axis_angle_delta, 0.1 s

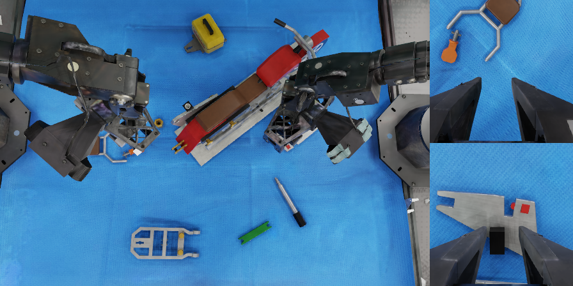R 9 -185 34, -19 -17 -97, -69 72 1, 27. L -2 169 142, 1 36 -93, 65 71 28, 25. Camera -141 5 675, 19 -3 -98, 1 -100 4

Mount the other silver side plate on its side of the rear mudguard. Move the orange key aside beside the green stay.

right position: -0.1 0.0 0.1; rotation: -0.25 0.41 0.88 0.2; gripper: 2.9
left position: -1.4 -0.8 -3.4; rotation: -0.06 0.36 -0.93 17.6; gripper: 2.5
